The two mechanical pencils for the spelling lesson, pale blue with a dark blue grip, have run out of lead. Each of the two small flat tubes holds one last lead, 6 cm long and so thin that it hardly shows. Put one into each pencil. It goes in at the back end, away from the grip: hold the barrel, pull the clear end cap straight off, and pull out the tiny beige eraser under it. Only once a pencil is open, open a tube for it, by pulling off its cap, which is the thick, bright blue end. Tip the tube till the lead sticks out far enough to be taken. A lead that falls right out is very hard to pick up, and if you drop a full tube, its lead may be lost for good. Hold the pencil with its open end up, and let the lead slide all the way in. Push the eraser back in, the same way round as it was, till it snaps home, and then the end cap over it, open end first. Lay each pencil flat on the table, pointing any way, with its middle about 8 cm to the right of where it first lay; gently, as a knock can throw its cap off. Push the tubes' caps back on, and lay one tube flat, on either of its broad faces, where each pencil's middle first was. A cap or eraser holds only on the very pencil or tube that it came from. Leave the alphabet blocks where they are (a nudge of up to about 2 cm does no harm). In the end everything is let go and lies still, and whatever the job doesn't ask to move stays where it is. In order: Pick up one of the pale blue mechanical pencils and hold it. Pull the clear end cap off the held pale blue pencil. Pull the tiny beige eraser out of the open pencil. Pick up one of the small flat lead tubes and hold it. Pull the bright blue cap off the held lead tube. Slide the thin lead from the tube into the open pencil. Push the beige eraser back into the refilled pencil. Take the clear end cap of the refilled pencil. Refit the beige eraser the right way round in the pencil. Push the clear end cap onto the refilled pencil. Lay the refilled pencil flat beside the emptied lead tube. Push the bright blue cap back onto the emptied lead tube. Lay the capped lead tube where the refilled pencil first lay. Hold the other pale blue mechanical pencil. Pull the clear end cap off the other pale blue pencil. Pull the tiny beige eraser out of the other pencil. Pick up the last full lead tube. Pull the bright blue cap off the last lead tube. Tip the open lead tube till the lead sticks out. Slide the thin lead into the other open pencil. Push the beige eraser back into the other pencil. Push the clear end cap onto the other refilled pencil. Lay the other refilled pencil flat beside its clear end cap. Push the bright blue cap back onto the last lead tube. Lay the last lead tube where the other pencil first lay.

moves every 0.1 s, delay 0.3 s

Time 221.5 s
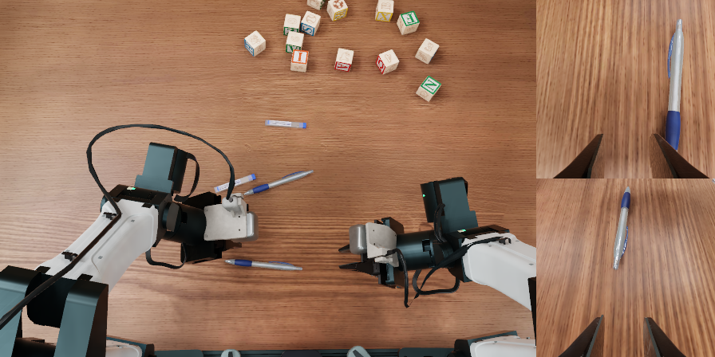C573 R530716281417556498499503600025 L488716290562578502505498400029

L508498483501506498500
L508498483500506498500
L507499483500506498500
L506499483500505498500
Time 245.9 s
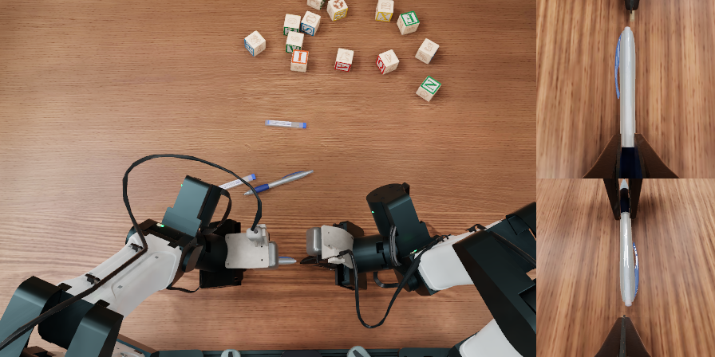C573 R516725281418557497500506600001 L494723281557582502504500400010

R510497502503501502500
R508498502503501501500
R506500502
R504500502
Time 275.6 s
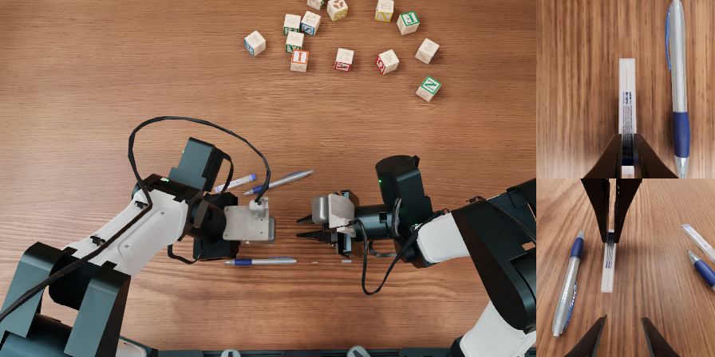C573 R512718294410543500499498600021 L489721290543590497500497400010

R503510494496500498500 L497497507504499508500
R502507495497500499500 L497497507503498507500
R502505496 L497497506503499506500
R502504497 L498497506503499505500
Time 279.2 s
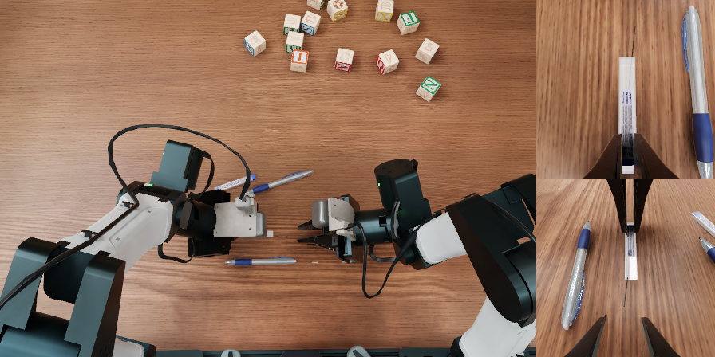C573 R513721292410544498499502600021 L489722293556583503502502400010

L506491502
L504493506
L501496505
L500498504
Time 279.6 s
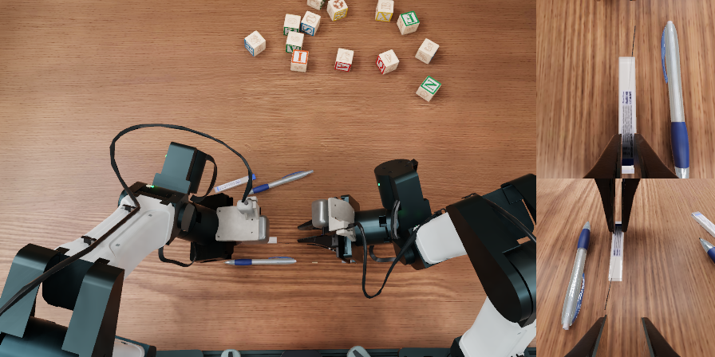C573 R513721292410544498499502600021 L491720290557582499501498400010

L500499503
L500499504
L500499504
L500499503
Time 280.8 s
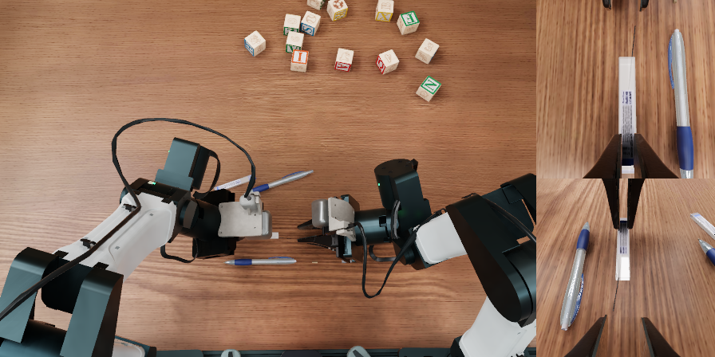C573 R513720292410544498499501600021 L491719291557583500502499400010

R492504499498502498500
R494504500498502498500
R496504500498502498500
R497504500499502498500
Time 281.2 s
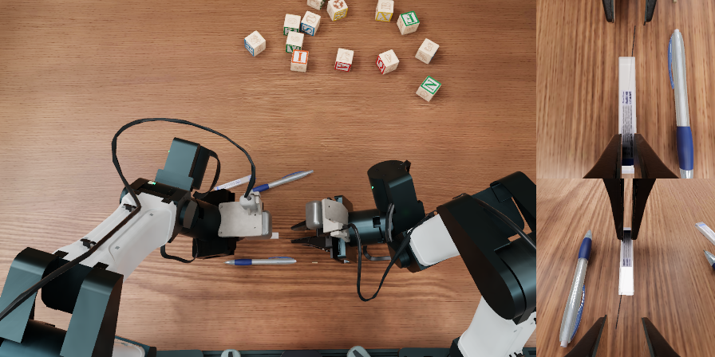C573 R510720292410542497497501600021 L491719291556583500502499400010

R498504501
R499504500499502497500
R500504500499501497500
R500503500
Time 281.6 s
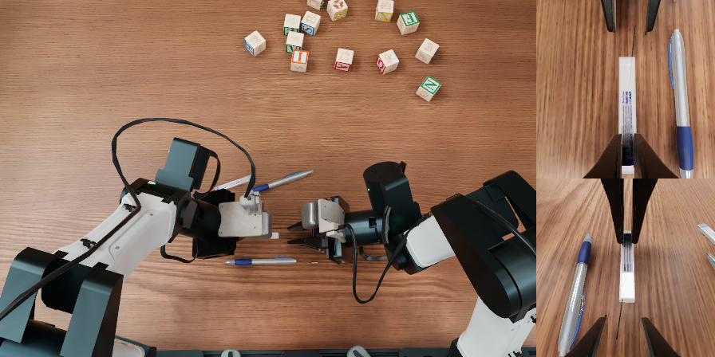C573 R509720291409542497498502600021 L491719291556583500502499400010

hold
hold
R499499501
R499498502
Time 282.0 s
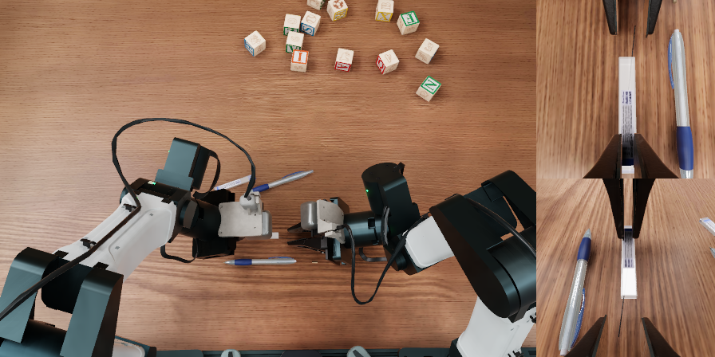C573 R509721291410544498499503600021 L491719291556583500502499400010

R499498502
R499497502
R498497502
R498497502
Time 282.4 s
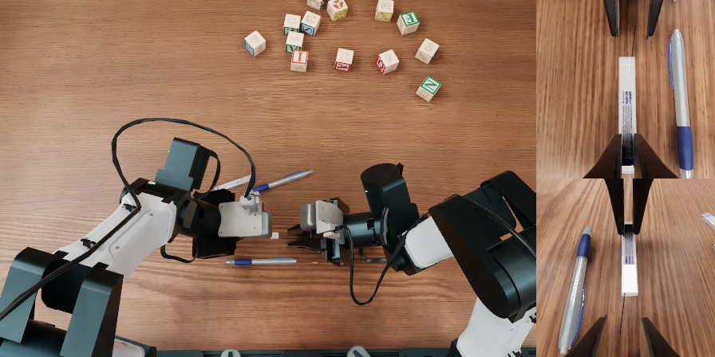C573 R509722291411545498499504600021 L491719291556583500502499400010

R499497502
R499497503
R499497503
R499497502
R499498502
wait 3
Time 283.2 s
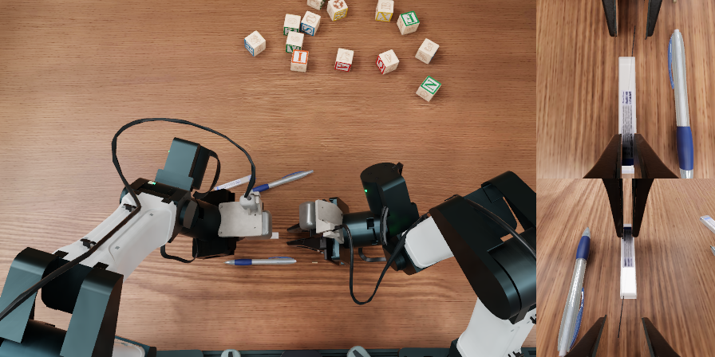C573 R509722291411545498499503600021 L491719291556583500502499400010

R500500499500500500492
R500500500500500500492
R500500500500500500488
R500500500500500500490
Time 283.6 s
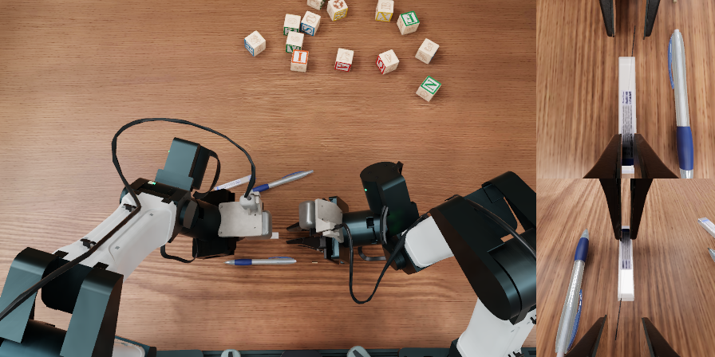C573 R508721292411545498499502600020 L491719291556583500502499400010

R500500500500500500493
R500500500
R501500500
R500500500
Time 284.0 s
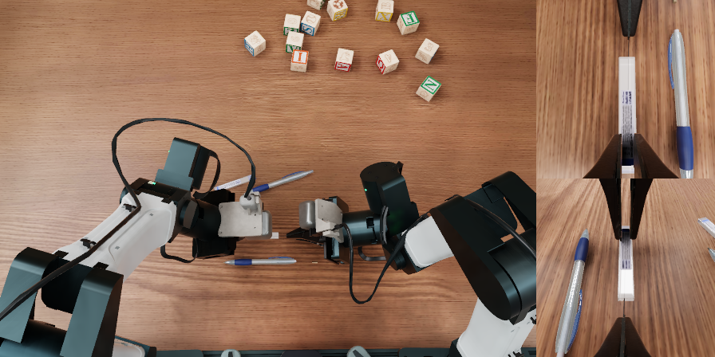C573 R508721292411545498499502600001 L491719291556583500502499400010

R500500500
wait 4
R502501499
R503501499
R506501499
R509501499
R512501499
R515501499
R518500498
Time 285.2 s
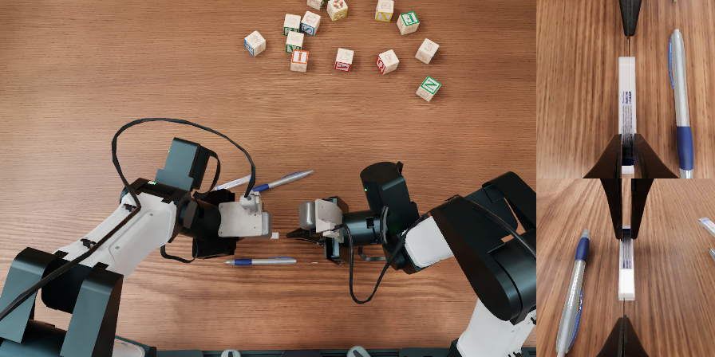C573 R509721291411545498499503600000 L491719291556583500502499400010

R518500497
R515500496
R512500495501498502500
R511500495501498502500
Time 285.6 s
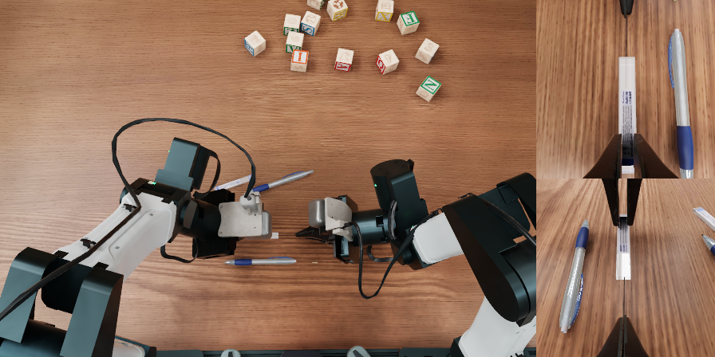C573 R513721292411546498500504600000 L491719291556583500502499400010

R511499495
R511499496
R510499497
R509498498
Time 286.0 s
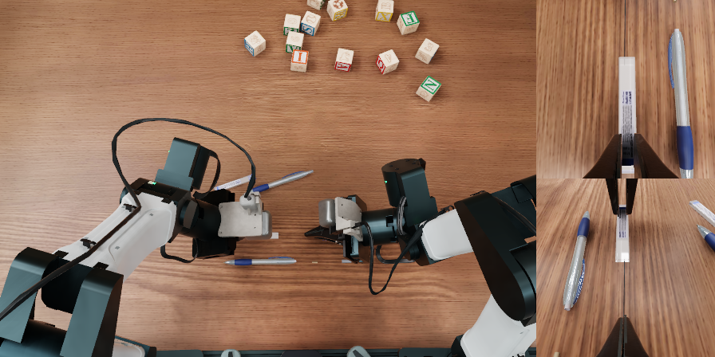C573 R516722292411546498500503600000 L491719291556583500502499400010

R506497499
R503497500502499502500
R501497501
R501497500
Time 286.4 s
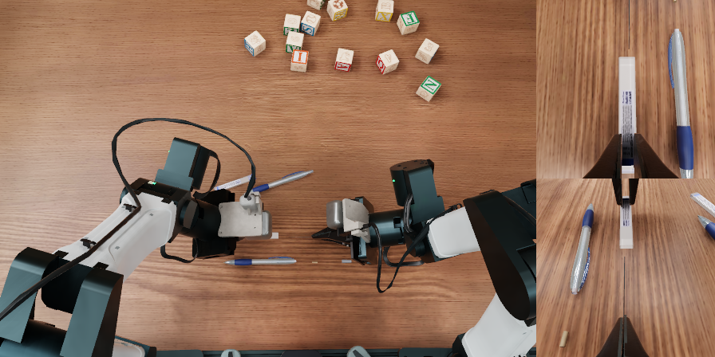C573 R519722291411546498499504600000 L491719291556583500502499400010

R501497501
R501497501
R501498500
hold
hold
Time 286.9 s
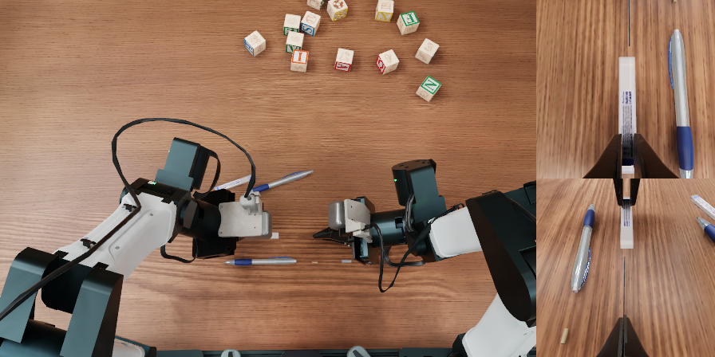C573 R520721292411545498499503600000 L491719291556583500502499400010

hold
hold
hold
R503500499 L500503500501500500500
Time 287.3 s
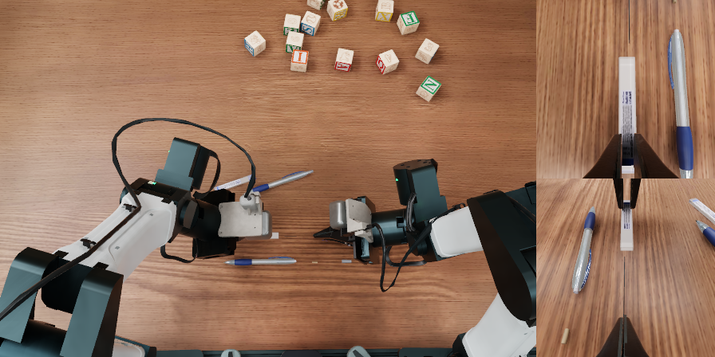C573 R520721292410544498498502600000 L491719291556583500502499400010

R506500498 L501504501
R511498497 L500509501
R514496497500499500500 L500514498
R515491499 L499518495
R513486503505498502500 L498519491497501501500
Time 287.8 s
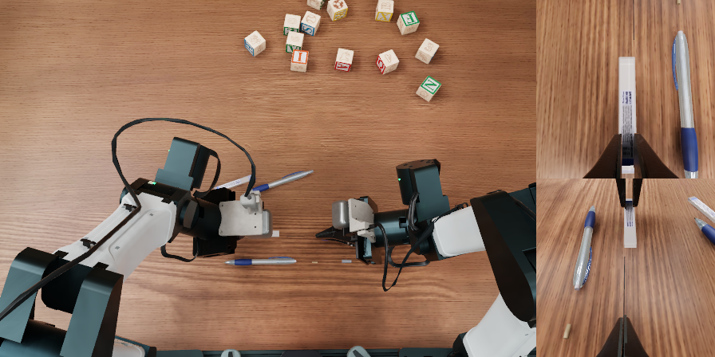C573 R521721291411545498499504600000 L491718292557582502502500400010

R511483505507498502500 L497517488496501502509
R509482505507498502500 L496514488496500502500
R506485505506498501500 L497511489497500501520
R504488505506498501500 L497511489497500501519
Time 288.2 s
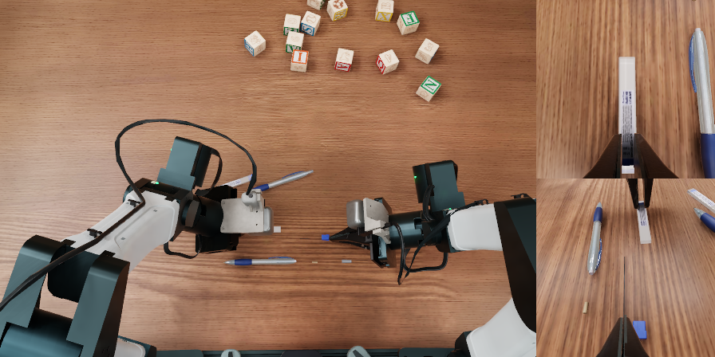C573 R527718290411545497500508600000 L492721294557582503502502400010

R501494504504498501500 L497510489497500501510
R500497503503499500500 L497510489496500501500
R500499502 L497506492497500501500
L498501495
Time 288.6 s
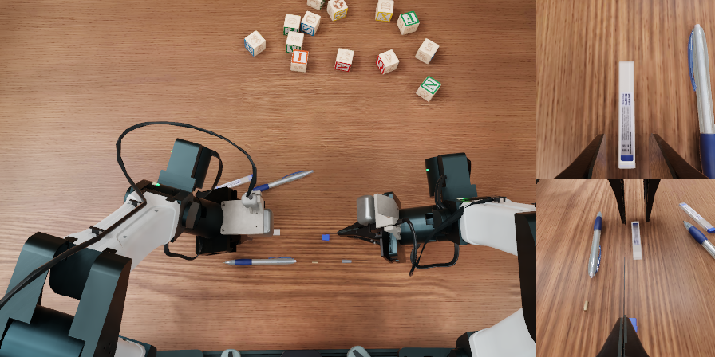C573 R529714291410544498499504600000 L492722294557582503502502400029

L500493496
L501488495499500499500
L503485491501499497500
L506485489502499495500
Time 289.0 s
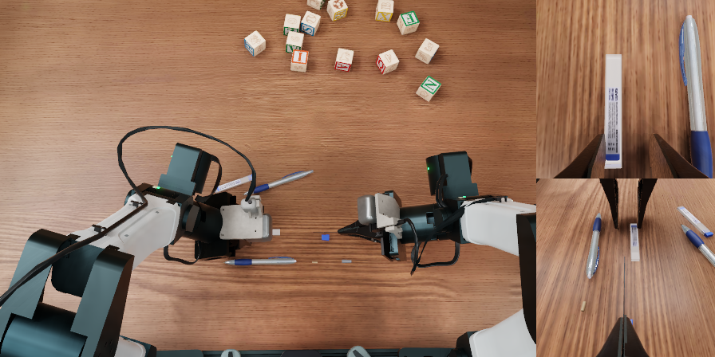C573 R529713292410544498499502600000 L491724291557582500502499400029

L506489485501498494500
L505492488501498495500
L504494490500498496500
L504495492500499496500
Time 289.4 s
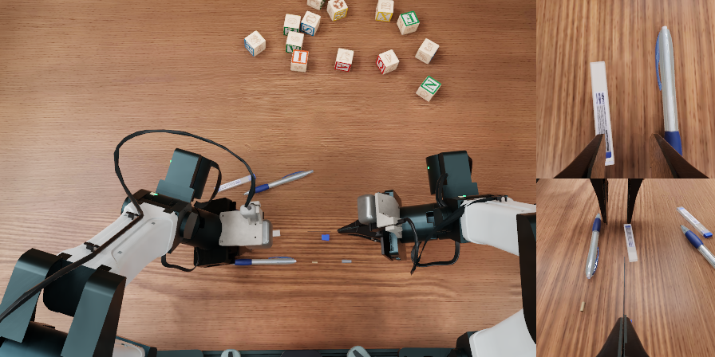C573 R529713292410544498499502600000 L492721288558581500502499400029

L503496492501499497500
L503496492501499497500
L503496492501499497500
L503496494501499497500
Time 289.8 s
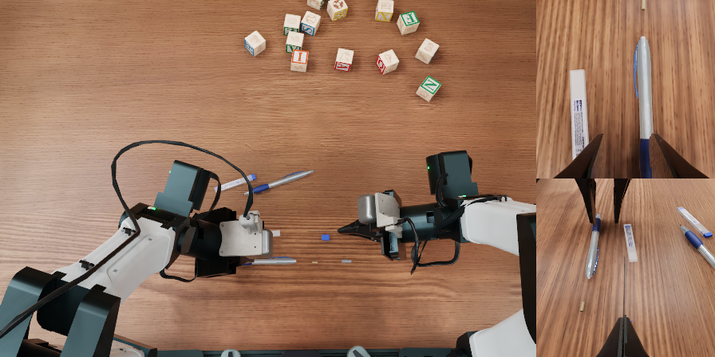C573 R529713292410544498499502600000 L493720284561579500503498400029

L502496496
L502496499
L501496501
L501496501
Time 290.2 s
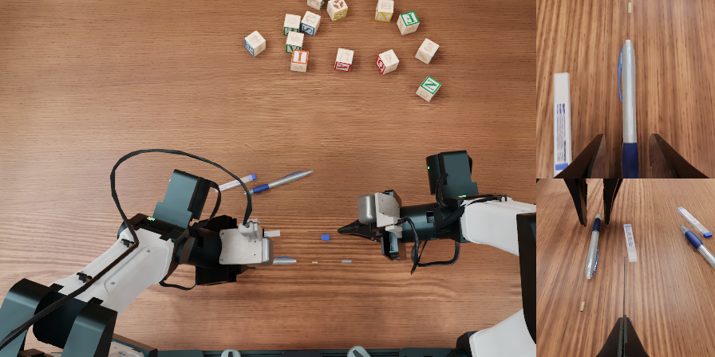C573 R529713292410544498499502600000 L494720281563578500503498400029

L501496501
L501497501
L501497501
hold
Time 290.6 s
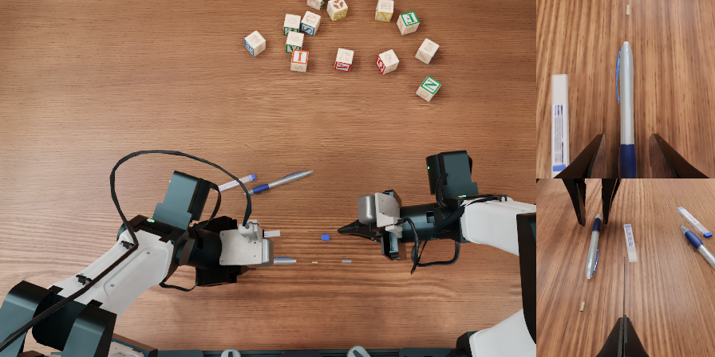C573 R529713292410544498499502600000 L494720281563578500503498400029

hold
hold
L500504500
L500507501500499500500
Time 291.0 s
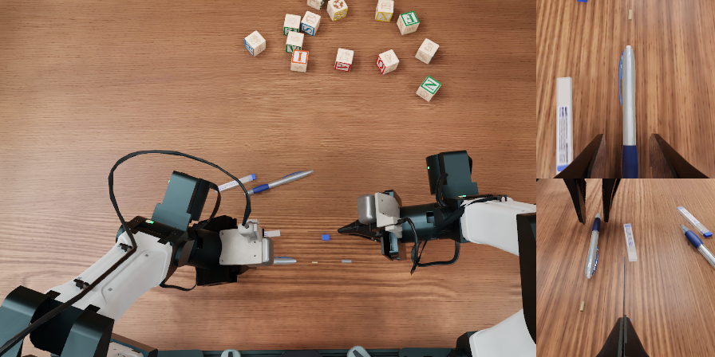C573 R529713292410544498499502600000 L494719281564577502504499400029

L500507500
L499510498
L498512497
L498512497
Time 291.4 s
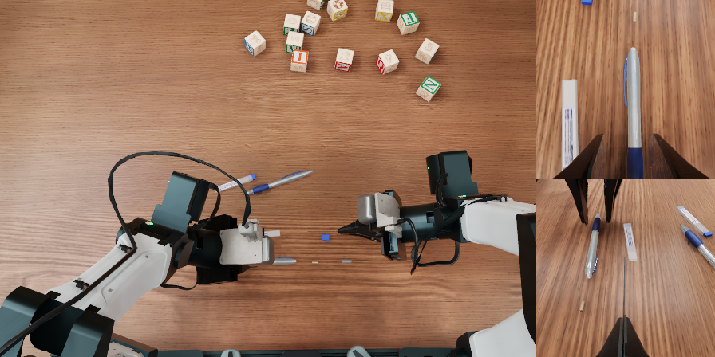C573 R529713292410544498499502600000 L494720282564576503504501400029

L498511497
L498509497
L498507497
L498505498
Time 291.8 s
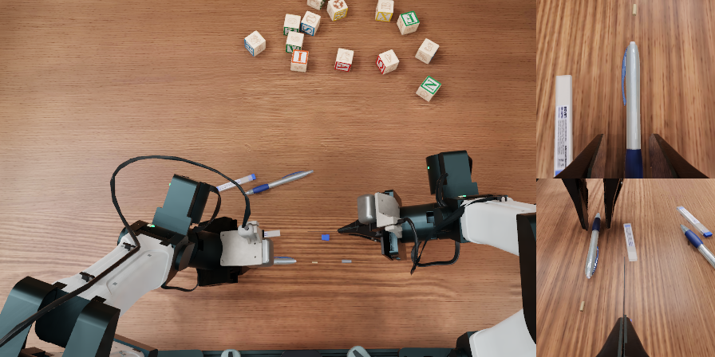C573 R529713292410544498499502600000 L494722282564576503504501400029

L499504499
L499504499
L499504499
L499503500
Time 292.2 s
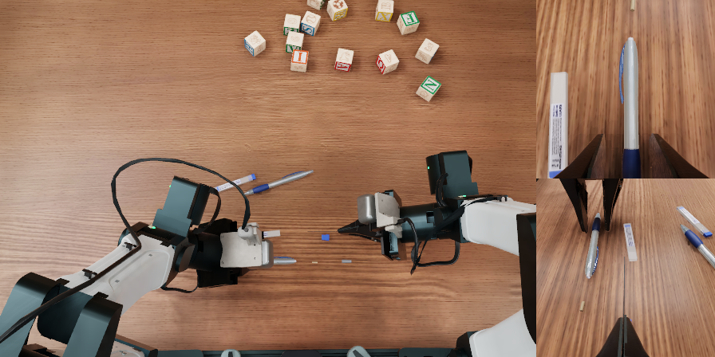C573 R529713292410544498499502600000 L494723282564577503504500400029

L499502500
hold
hold
hold
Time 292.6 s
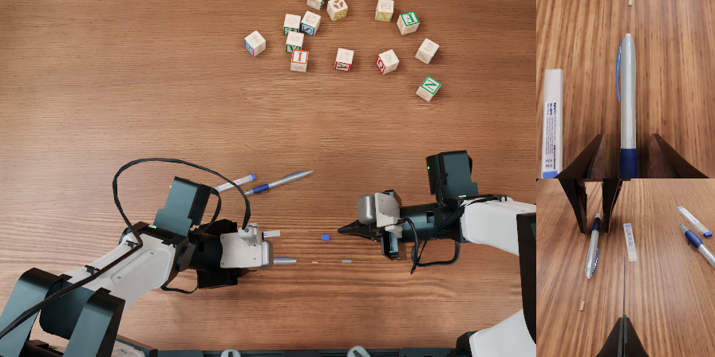C573 R529713292410544498499502600000 L494724281564577502504499400029

L499500501500499500495
L500500501500499500495
L500500500500500500494
L500500500499500500494
L499500500500500501494
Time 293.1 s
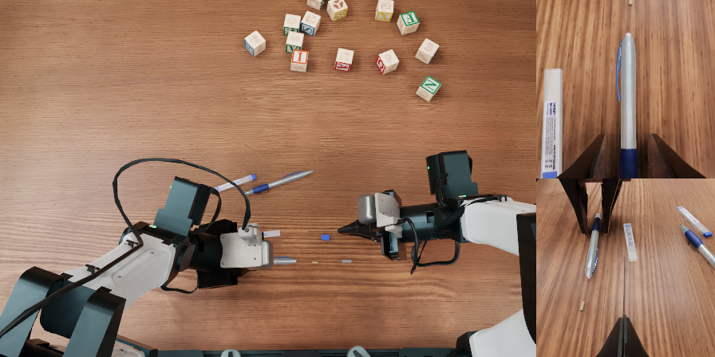C573 R529713292410544498499502600000 L494724281564577502505499400026

L500500500500500500494
L500500500500500500494
L500500500500500500494
L500500500500500500495
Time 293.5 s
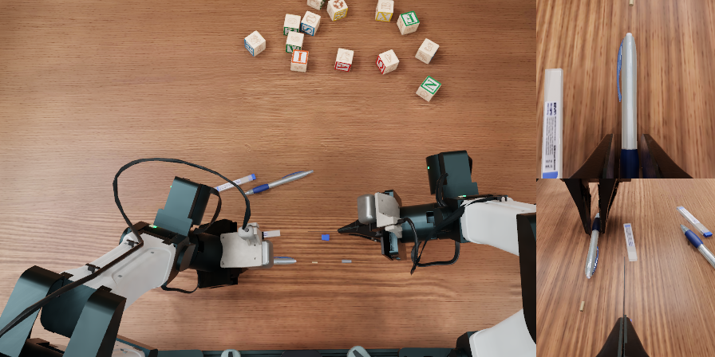C573 R529713292410544498499502600000 L494724281564577502505499400018

L500500500500500500495
L500500500500500500495
L500500500500500500495
L500500500500500500495
